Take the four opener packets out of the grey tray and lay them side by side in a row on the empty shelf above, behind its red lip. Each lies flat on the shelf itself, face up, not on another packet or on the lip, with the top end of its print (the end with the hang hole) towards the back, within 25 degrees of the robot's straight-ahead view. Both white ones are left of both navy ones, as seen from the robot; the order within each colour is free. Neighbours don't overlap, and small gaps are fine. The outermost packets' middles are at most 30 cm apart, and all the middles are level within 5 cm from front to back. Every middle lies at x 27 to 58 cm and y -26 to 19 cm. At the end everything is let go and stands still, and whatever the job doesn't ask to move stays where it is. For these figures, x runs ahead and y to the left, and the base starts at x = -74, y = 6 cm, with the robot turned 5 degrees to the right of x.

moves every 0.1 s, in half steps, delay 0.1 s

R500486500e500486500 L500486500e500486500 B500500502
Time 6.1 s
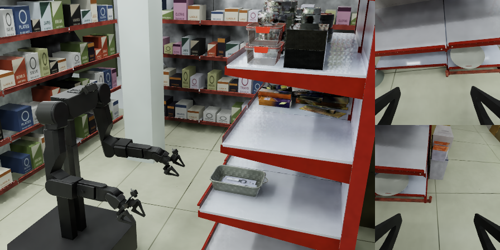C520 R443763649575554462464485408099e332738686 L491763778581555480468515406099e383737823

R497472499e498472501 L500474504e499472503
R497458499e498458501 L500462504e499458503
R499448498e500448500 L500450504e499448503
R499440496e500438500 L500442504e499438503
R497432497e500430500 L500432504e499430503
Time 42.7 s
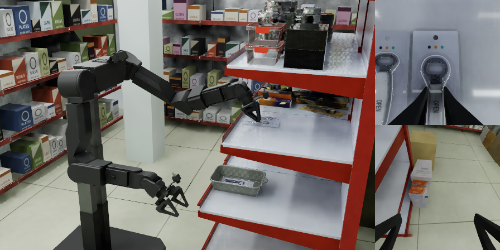C520 R496709585575554462464485408099e384685622 L584651685551584482467500406022e501638739

hold
hold
hold
L503498501498500501514
L501500502500500500513
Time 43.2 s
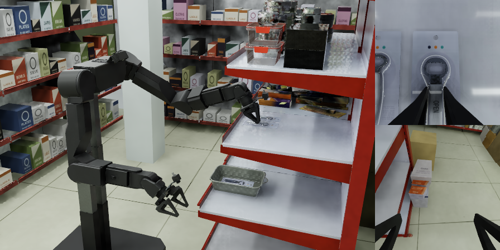C520 R496709585575554462464485408099e384685622 L583652684551584482466500406022e501638739

L501500502501498502510
hold
hold
hold
L489466504497500493500
L478434508495500487500
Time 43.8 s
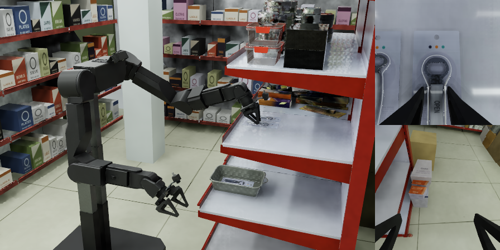C520 R496709585575554462464485408099e384685622 L583652684550585482467500406032e500639740

L433420514489506470507
L395436528487508458507
L361468535484512452505
L350468532482514451500e412590601
L358496525483512459500e406578591
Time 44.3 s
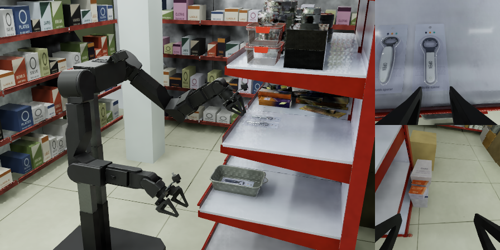C520 R496709584575554462464485408099e384685622 L563642688567568472463499407039e490652751

L368534519490512467500
L413598500499506492500
L454632491506502511500
L488636490508496516500
L491644486507494519500
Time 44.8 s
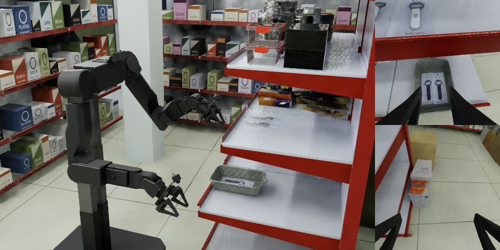C520 R496709584575554462464485408099e384685622 L543660690574557466458500409039e470668764

L486660486508494522500
L487660488511496524500
L499656485512496526500
L508654482510494526500
L526644478510494528500e514506433
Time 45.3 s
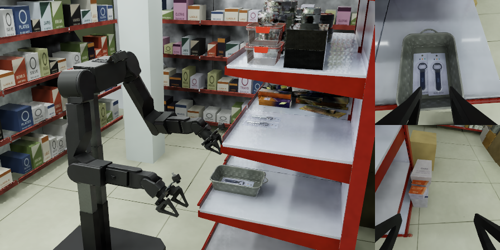C520 R496709584575554462464485408099e384685622 L543696687565571473462500407039e464674758

L539630473511494530500
L547590476508492522500
L543566488507494519500
L518540497504496511500
L507516502502496506500
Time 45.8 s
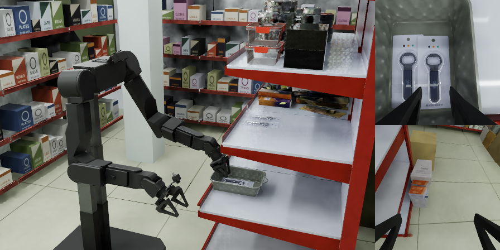C520 R496709584575554462464485408099e384685622 L550722682550584481465500406039e470672745

L500496496
L499492492
L501492491
L501492491
L500494494
L501494497
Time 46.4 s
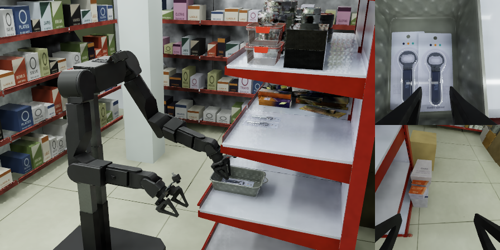C520 R496709584575554462464485408099e384685622 L550723682549585482465500406039e472671743

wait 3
L515516494
L531532491
L524546495
L510552505
L499548509
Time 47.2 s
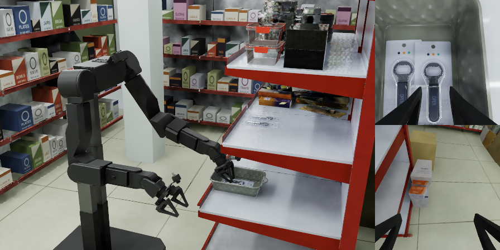C520 R496709584575554462464485408099e384685622 L555728679551584481465500406039e474669739

L495538508
L501512502
L504500499
L506496498
L504496499
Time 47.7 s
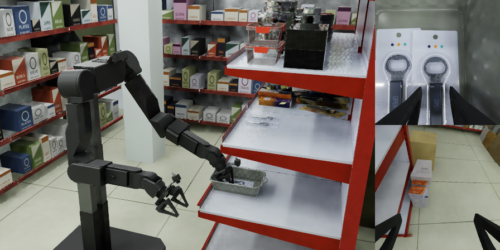C520 R496709584575554462464485408099e384685622 L554734681550585482465500406039e475669737

L504496499
L502496499
L502496499
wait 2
L502500499
L502502499
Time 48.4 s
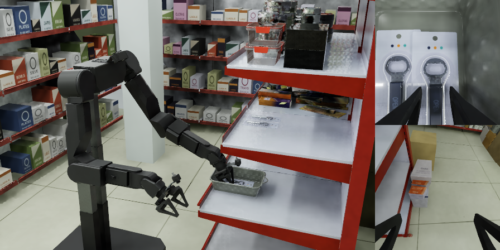C520 R496709584575554462464485408099e384685622 L555734680550585482466500406039e475669737

L500504500
hold
hold
hold
hold
L499500498499500498471
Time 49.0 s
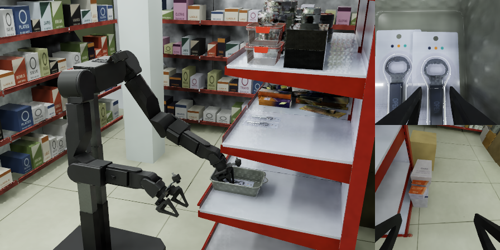C520 R496709584575554462464485408099e384685622 L555734680549585482466500406039e475669736

L500500500499500498471
L496500501500500500483
L496500501501500502489
L498500501500500500489
L499502503500500500489
L498484501
L498466501
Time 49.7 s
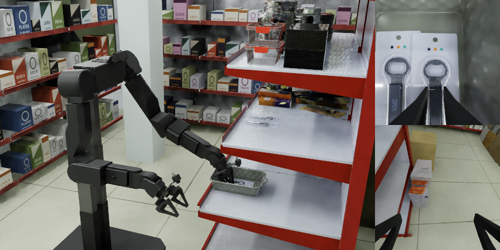C520 R496709584575554462464485408099e384685622 L555734680549585482466500406021e475669737

L501436502
L501416508
L504416516501500491490
L501424515501500491490
L497458510
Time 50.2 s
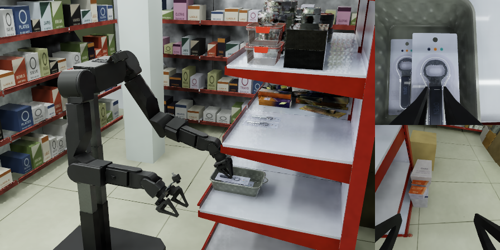C520 R496709584575554462464485408099e384685622 L553720679548586481467498406021e474670740

L501484508502502495490
L501500515
L501500515
L501500515
L503500514
L502500510
